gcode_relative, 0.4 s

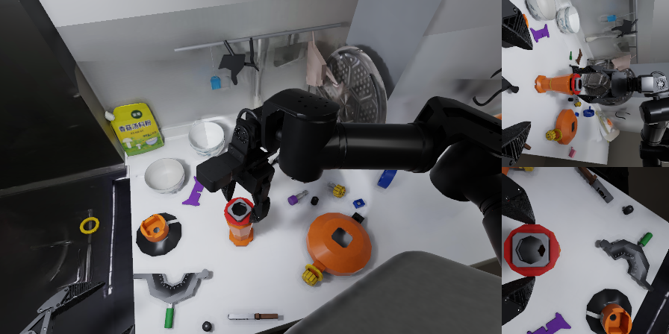R 428 31 160, -13 22 -97, 87 50 0, 71. L 281 280 224, 48 -84 -27, -87 -49 -1, 92. Camera 143 81 766, 54 -15 -83, -26 -97 0

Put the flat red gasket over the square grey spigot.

T1 G91 G1 X0.4 Y0.1 Z-8.3 A0.0 B0.0 C0.0 S29.7
